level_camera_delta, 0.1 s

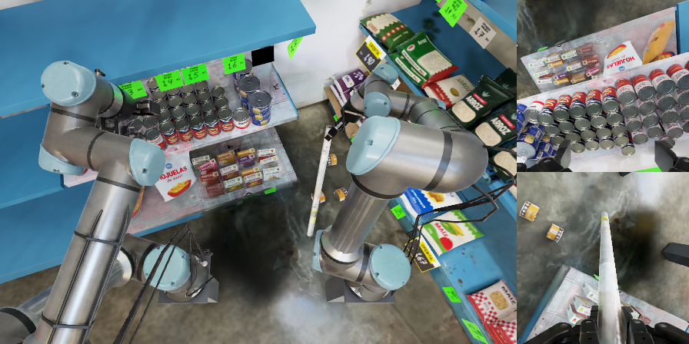R 261 986 657, -41 90 -14, -58 -38 -72, 28. L -335 657 515, -1 88 47, -100 0 -3, 88. Camera 1589, -1 89 45, 100 2 0

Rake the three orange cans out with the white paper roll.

R502502501499501500472
